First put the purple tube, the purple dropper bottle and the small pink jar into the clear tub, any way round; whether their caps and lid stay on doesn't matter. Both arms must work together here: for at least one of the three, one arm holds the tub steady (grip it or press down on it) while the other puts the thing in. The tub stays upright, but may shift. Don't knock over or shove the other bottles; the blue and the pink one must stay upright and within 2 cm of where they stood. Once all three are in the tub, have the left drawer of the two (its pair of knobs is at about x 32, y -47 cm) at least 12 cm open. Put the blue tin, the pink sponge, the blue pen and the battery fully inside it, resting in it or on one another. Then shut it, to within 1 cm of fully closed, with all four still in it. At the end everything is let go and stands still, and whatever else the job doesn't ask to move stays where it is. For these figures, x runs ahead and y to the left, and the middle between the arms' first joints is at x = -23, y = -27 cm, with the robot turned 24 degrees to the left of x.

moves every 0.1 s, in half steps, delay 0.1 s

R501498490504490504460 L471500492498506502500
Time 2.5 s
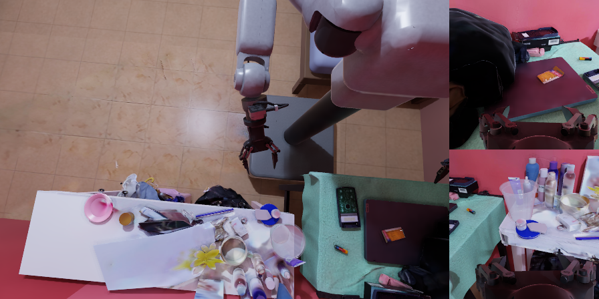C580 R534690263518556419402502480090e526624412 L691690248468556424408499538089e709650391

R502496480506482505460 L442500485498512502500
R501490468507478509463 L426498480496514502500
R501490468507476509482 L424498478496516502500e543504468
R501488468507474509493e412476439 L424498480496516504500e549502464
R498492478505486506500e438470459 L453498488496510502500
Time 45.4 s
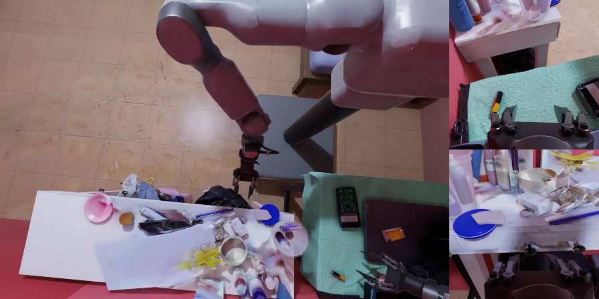C580 R519719237492557418401500510044e479606338 L618707186441579514527503596065e705627250

R504518472 L488504505499466510500
R502512478 L486504505499468508500
R502508482 L484502505499468508500
R503504490500500500466 L486502505499466510500
R503500494500500498466 L488504505499466510500
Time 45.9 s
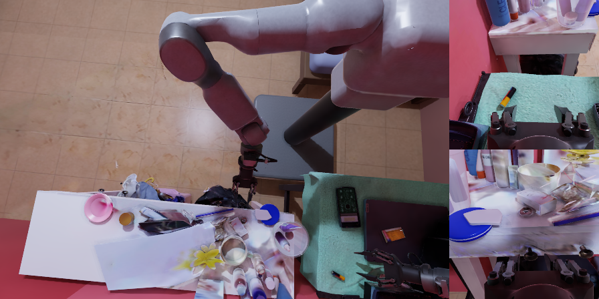C580 R519722233492557419400500510035e479608330 L616707184434574491494506600065e717633259

R502498498500500498475 L489504507499466508500
R500498498500500500487 L486502505499466508500
R500498498500500500487 L486502505497468510500
R500498498500500500487 L488502505497468510500
R501498510 L490504505499466508500
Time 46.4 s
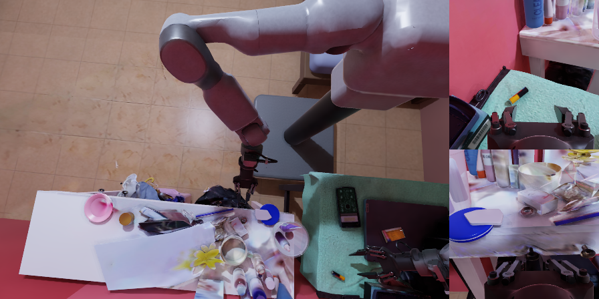C580 R519722233492558419400500510024e479607330 L615708182435569467462508592065e723641268

R502498524 L488502505499466510500
R504498550 L486502505499466510500
R506498570 L490504505499468508500e498528522
R504498552 L487500507501482506500e500506504
R505498554 L489502507501484506500
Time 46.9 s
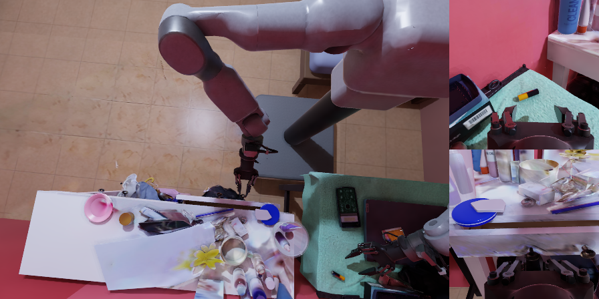C580 R520722243492558419400500509024e479607335 L613709182442564449437505578065e724649274

R506498564 L494502497499476506500
R506498568 L488502505499478506500
R506498568 L485502507499480506500e490512503
R506498574 L490500501499476506500e490510499
R506498568 L488502503499480506500
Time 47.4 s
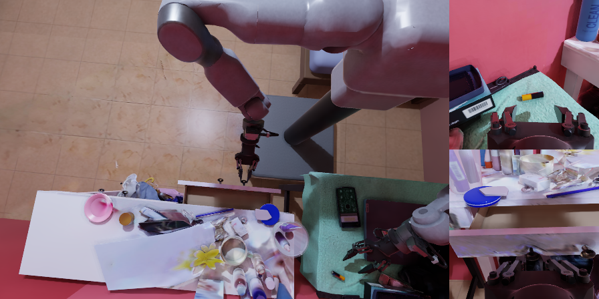C580 R522722258492557419400500509024e479605342 L613709179453560436421504561065e721654276

R506498568 L484502505499480508500
R506498572 L492504503499476506500
R506498566 L488500503501480506500e482514498
R505498556 L488500505500490504500e493494489
R504498550 L494496501
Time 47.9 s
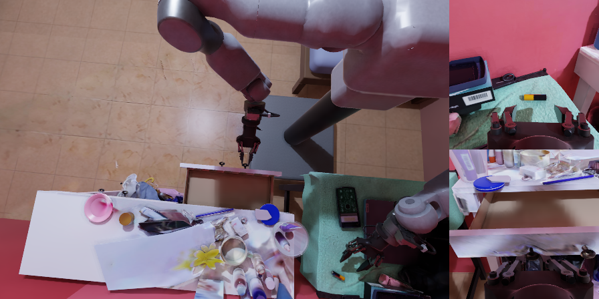C580 R523722274492558419400500509024e479603346 L612710179462558428412500547065e718658277

R503498540 L496498502
R502498528
R501496514500500500521 Le505488492
R500496504500500500521 Le505488492
R500498500498500500517
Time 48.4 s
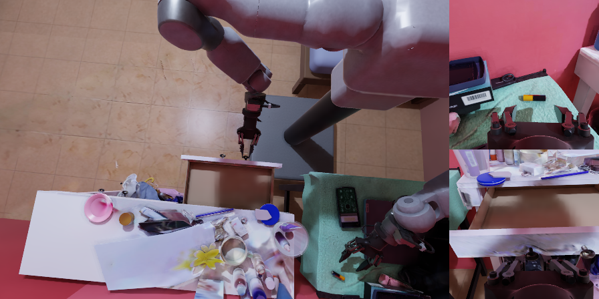C580 R523722280492558419400500509039e479603346 L611710179462558428412500547065e718656275

R504498500498500500505
R504500502
hold
hold
R502472502
R502444504
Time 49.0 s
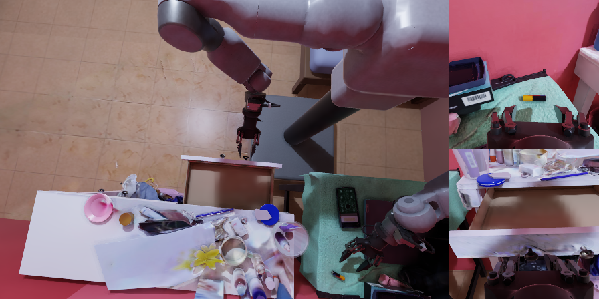C580 R525721280494558419400500507043e481600351 L611710180461558428412500547065e718655274

R493424491500500500540
R490422481500496502540e554424636
R488438481498498502535e544448595 Le505484490
R489458471500490504517 Le505482488
R502470458506474503506
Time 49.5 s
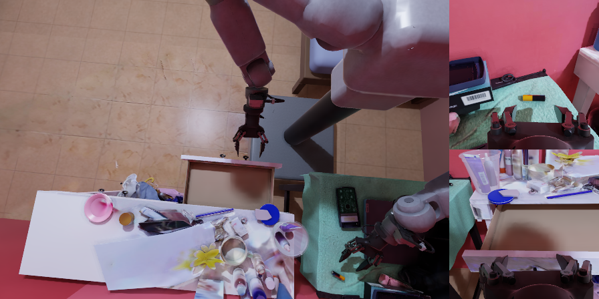C580 R526708277499560420400500501087e488588373 L611710179461557428412500547065e718654274

R503470444506466505500
R500472436505466506500
R500478432505466506500
R502478432505466506500 Le503488492
R506478429505466506500 Le503486490
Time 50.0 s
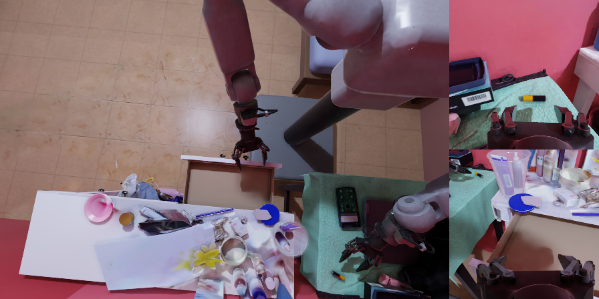C580 R529704264521566428405498470089e489585375 L611710180461558428412500547065e719653273

R508478427503466506500
R510478425503466506500
R510480427505466506500
R512478425504464504500
R512478425504464504500
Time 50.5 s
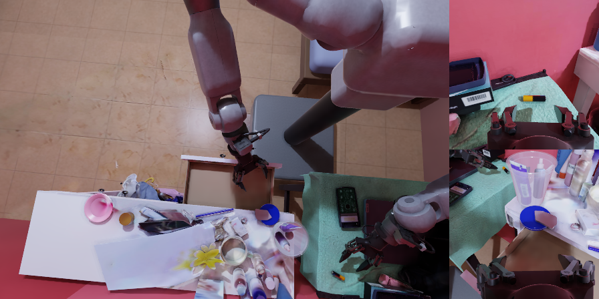C580 R532700249539572442418498442089e485592366 L611710180461558428412500547065e719651271

R510480429504468504500
R511482439502472504500 Le503488492
R510486449502478504500 Le503486492
R505492467500488502500
R506492473500490500500
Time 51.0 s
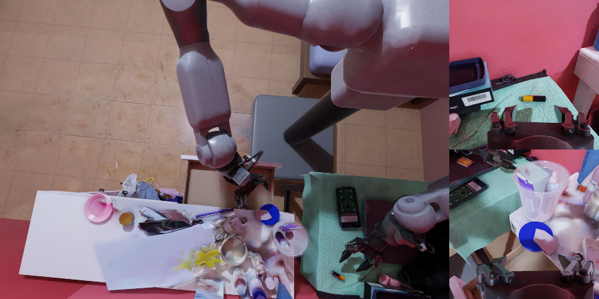C580 R534698237548575454432499426089e480600353 L611710179461558428412500547065e719650271

R504494480502488502500
R504492474500490502500
R506492477500492500500
R504494482500492500500
R502494482500492502500
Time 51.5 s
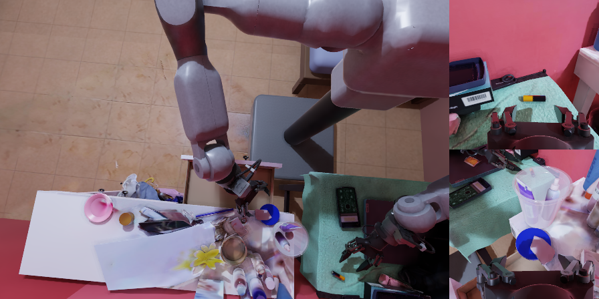C580 R535697234552576460439500421089e479603348 L611710180461558428412500547065e719650270

R503494484500492502500
R503492484500494502500
R503494486500496500500
R501496492
R500498496 Le502492496
